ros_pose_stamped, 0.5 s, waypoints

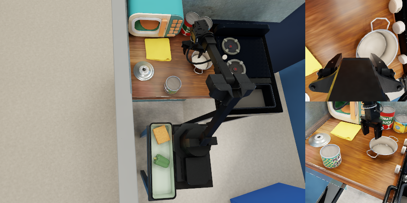R 371 -14 123, -8 -19 -98, -35 -91 21, 54. Camera -1 251 770, 23 -13 -96, -3 -99 13
pose: {position: {x: 0.3709, y: -0.0143, z: 0.1234}, orientation: {x: 0.978, y: -0.182, z: -0.022, w: 0.102}}
gripper: {position: 0.0536}

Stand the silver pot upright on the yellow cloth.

pose: {position: {x: 0.3727, y: -0.0167, z: 0.1235}, orientation: {x: 0.977, y: -0.186, z: -0.020, w: 0.100}}
gripper: {position: 0.0537}
